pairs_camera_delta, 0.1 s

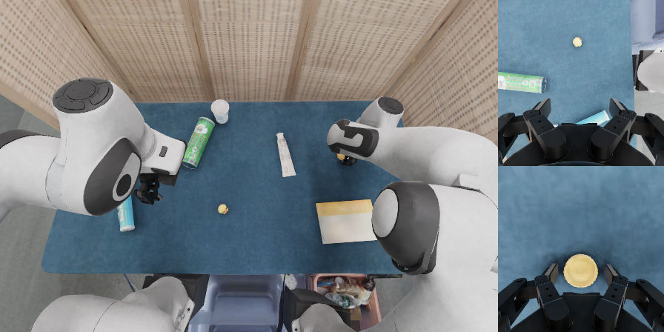R 381 -48 935, 0 36 93, -15 92 -35, 67. L -216 35 594, -3 39 92, -18 90 -38, 85. Camera 877, 0 -35 -94

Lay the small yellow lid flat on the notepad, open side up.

R: position x=+0 y=-1 z=+0 rotation rx=+0.3 ry=+0.2 rz=+0.4 grip=-41
